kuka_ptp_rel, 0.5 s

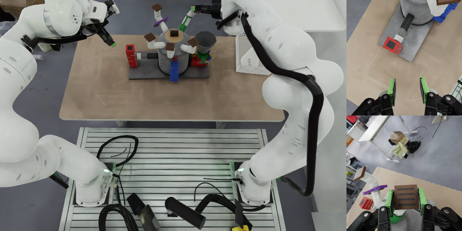R joints 22 14 -2 -101 83 151 -61, 728 -103 291, 57 70 -42, 50 -71 -50, 38. L joints -27 -22 16 -123 -8 119 50, 504 287 302, 23 -28 -93, -83 -55 -3, 41. Camera -192 25 1009, 43 -2 -91, 0 -100 2

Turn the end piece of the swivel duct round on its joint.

R: PTP_REL {A1 7.08, A2 -0.93, A3 -2.10, A4 -2.07, A5 -19.35, A6 13.56, A7 24.32}
R: GRIP(0.0)
L: GRIP(40.8)
